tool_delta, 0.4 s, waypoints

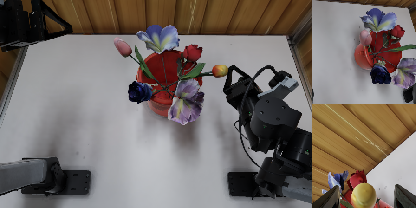R 206 465 310, -7 16 99, 66 75 -7, 54. L -215 332 326, 53 69 49, 84 -48 -24, 98. Camera 719, 0 90 44, 100 0 0

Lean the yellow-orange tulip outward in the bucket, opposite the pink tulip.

R537454460504463510542 L500500500
